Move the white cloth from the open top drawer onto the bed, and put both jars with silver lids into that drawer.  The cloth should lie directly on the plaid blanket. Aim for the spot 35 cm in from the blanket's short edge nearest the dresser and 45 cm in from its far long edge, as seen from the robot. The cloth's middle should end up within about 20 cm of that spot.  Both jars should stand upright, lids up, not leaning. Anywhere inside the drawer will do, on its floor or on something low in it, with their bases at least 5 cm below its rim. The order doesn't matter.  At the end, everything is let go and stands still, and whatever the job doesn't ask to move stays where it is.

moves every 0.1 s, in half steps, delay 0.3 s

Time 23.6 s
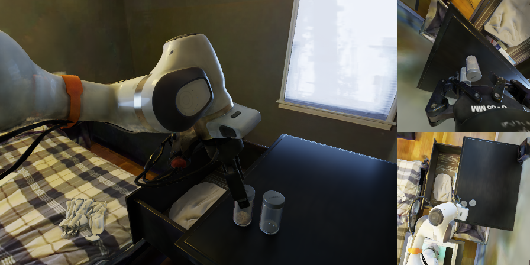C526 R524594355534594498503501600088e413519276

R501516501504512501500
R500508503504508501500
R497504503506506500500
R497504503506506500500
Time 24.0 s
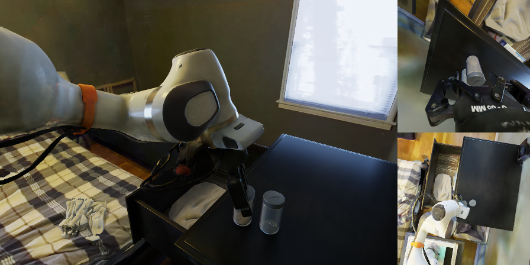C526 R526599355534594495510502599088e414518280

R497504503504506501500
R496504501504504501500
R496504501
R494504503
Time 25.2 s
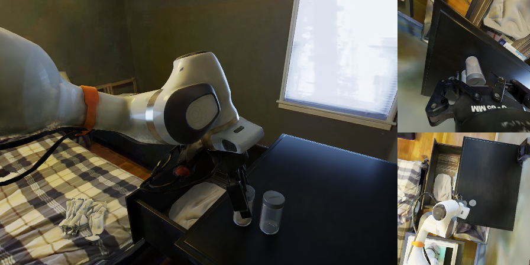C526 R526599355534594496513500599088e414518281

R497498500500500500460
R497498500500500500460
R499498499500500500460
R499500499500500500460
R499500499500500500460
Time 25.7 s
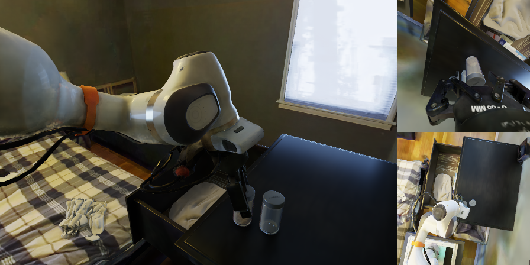C526 R526599355534594496513500599075e414518280

R500500500500500500460
R500500500500500500460
R500500500500500500460
R500500500500500500460
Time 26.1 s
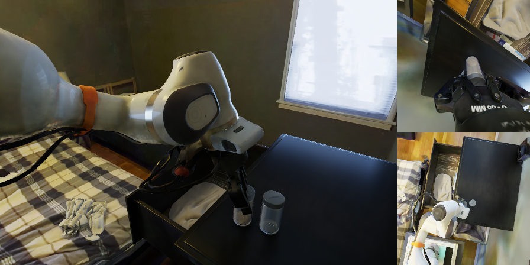C526 R525599355534594496513499599045e414518280

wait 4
R500482500
R500464500
R500442500
R501424499
R501434499
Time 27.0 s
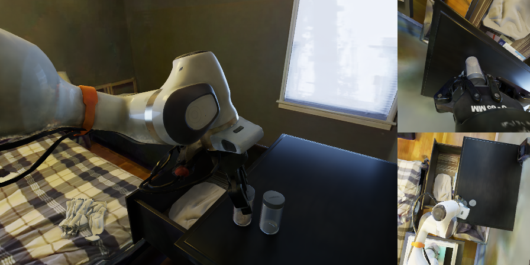C526 R525599355534594497513499599045e414518280

R501454499
R501474499494498503490
R501484499494498503490
R503486500494498503490
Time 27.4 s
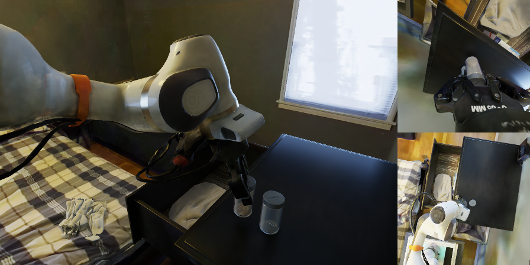C526 R525591355535594498514497599045e413518278

R503486500493498501490
R504486501
R506492503
R506498503
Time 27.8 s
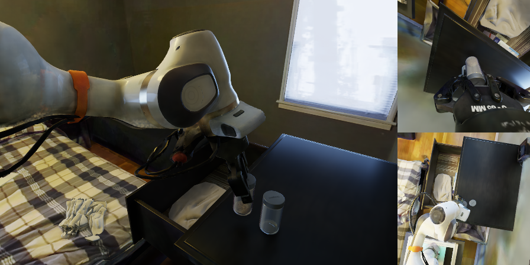C526 R525590355534594497514498599045e413518278

R507502501
R503504500
hold
hold
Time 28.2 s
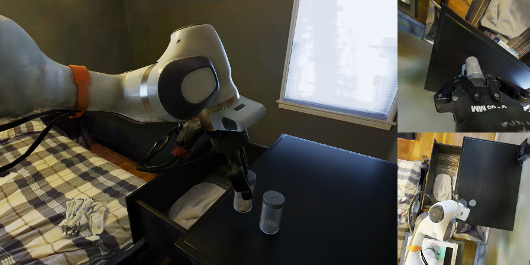C526 R525589355534594496513500599045e413518279

hold
hold
hold
hold
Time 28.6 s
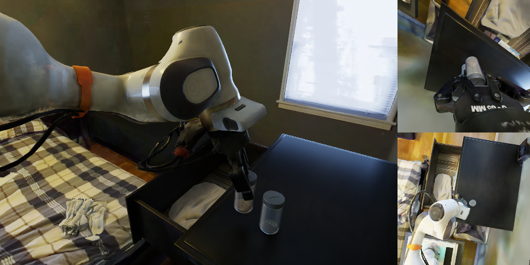C526 R526589355534594495513501599045e414518280

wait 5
R500486520503492500490
R501472538503486500490
R507464583500472500490
R513462620500462500490
R521476657499454499490
R529494680496450499490
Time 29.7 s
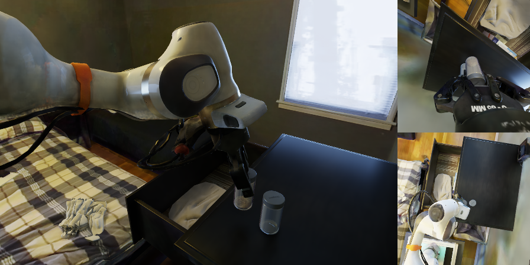C526 R525586359534594499508499600045e414518282

R539506692496448496490
R546512697494448494490
R552510697494446492490
R552508697494446492490
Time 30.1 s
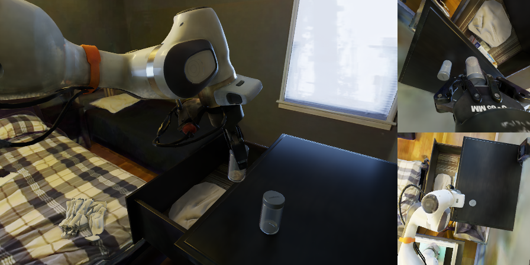C526 R524583382531595509482496598045e417519293

R552506700496446490490
R549506699496446490490
R551508698494446492490
R549512694494446494490
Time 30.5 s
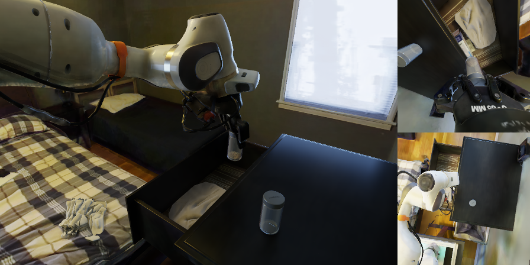C526 R527584409527595518456496590045e423524314

R549530691494446494490
R548544675494450494490
R546540640497460492490
R545552627504474487490
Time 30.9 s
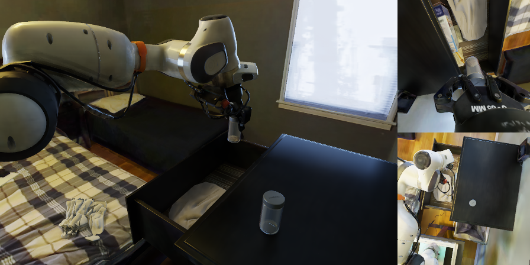C526 R529585436522595524433496574045e431537334

R535554623507482484490
R520596588504490490490e531598548
R517646559501494493490
R520666534501498493490
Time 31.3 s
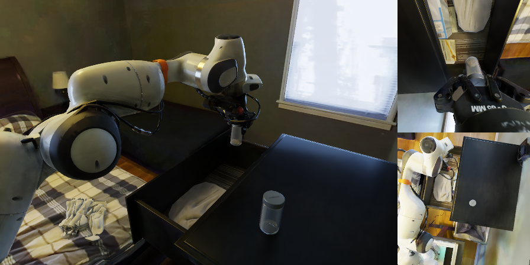C526 R534597453518595526422497563045e442555347

R518664518500498494490
R507646507
R503630503
R500612503
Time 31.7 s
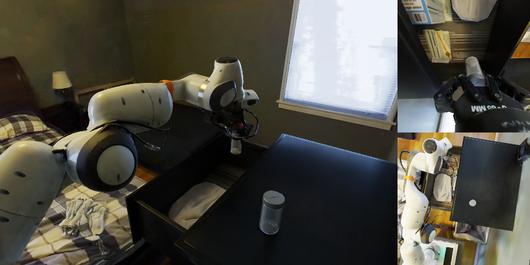C526 R536619461519594527421499561045e445565352

R500600503
R500586503
R500576503
R501560501
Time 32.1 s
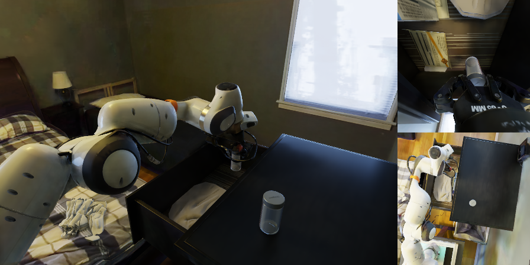C526 R536637461519595527420499561045e445568354

R501550501
R501532501
R500520503
R500514503
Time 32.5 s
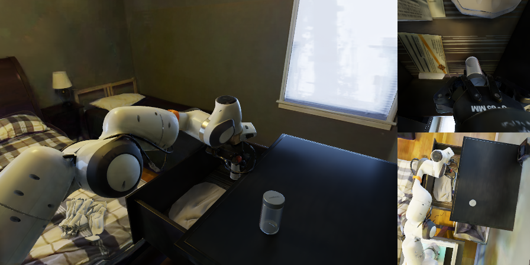C526 R536647461518595526421499561045e445571355

R500514503
R500512503
R500512503
R500512500
R499512499
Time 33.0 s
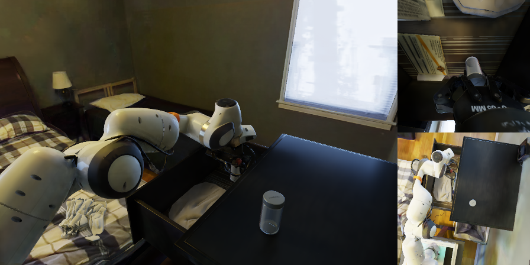C526 R537647461519594527420499561045e445571355

R499512496
R499512493
R497512492
R497512492497502500540
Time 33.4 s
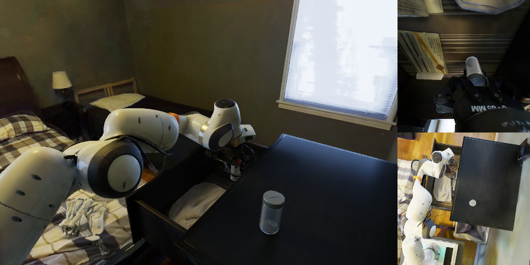C526 R537647462520594528420499560045e445571355

R497510492497502500540
R497508492497502500540
R500500494500502500535
R500468494500502500525
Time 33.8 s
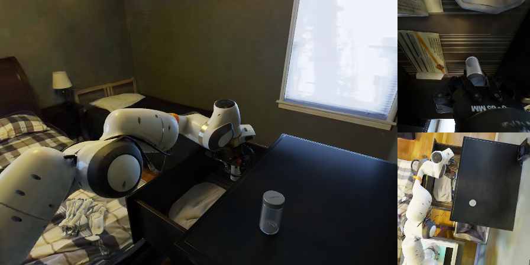C526 R536648462520594528420499560053e445571355

R499440493501502499515
R492394486500500500506
R483358477
R475326466
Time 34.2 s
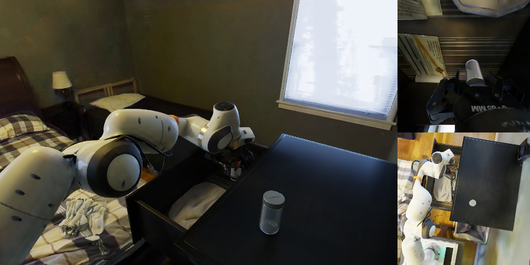C526 R536649462521594527420500560088e444570355

R469310458
R468306448
R469310441494502503500
R470324417493502501500
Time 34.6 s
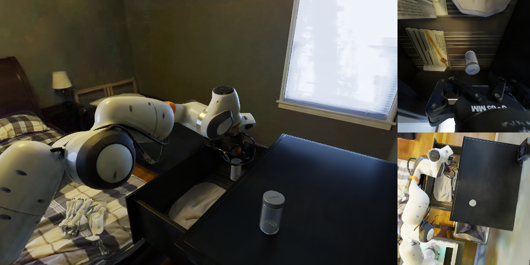C526 R535628461521593530420499560088e442562352

R473338397493502501500
R475366364493502501500
R473388337493502501500
R472420313493500504500
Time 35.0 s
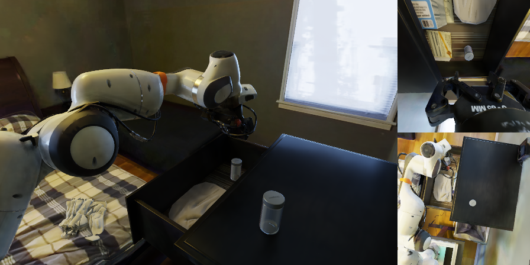C526 R533601454521593530420499560088e438549344

R466444299493500504500
R465460295496498504500
R464468296
R465470301
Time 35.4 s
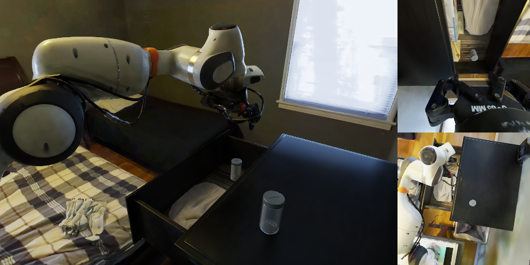C526 R533586432521594528421500561088e431534331

R465468303
R466464308
R471460309
R478460310
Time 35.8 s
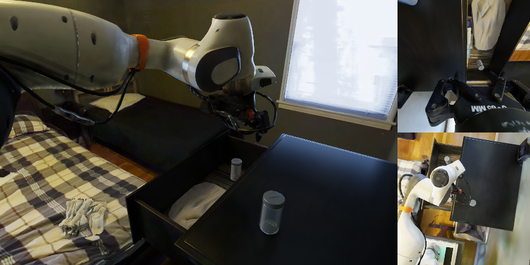C526 R532583403520594526421499562088e424523311

R486460310
R498468322
R506474333
R514486359
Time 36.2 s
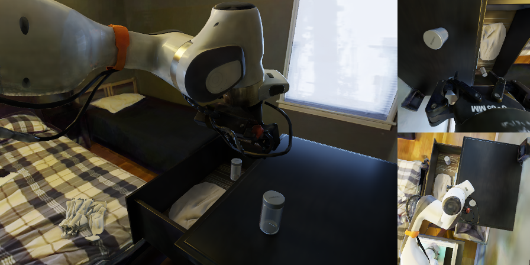C526 R530580375519594527421498561088e417518292

R523492378
R528496407e487500484
R534496427494500497500e494500500
R526490455496502496500
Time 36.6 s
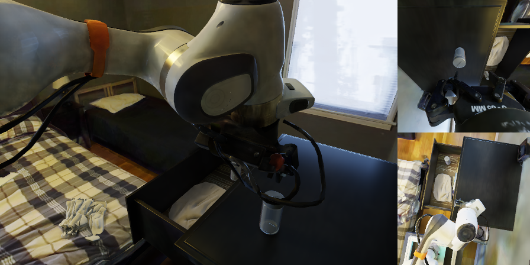C526 R532580354519594530420497560088e413518280

R518484476
R516480487
R516478490
R516478490
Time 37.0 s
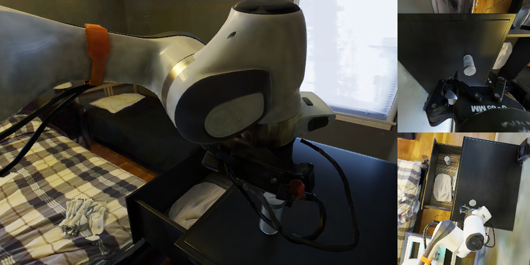C526 R534582346519594528420498560088e412518278

R514478492
R513480496
R508484497
R504492499
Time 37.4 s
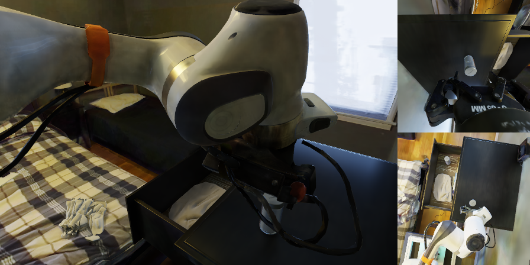C526 R535581345520594528420498561088e411518278

hold
R500504497
R501504496
R500504497
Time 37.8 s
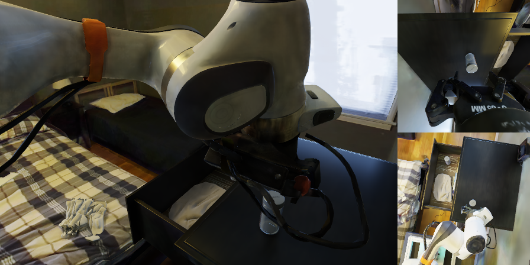C526 R536579345521593529421499561088e411518278

hold
hold
hold
hold
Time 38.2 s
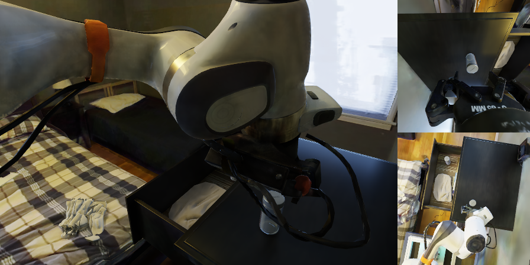C526 R536579345521594528421500561088e412518278

hold
hold
hold
R504522507
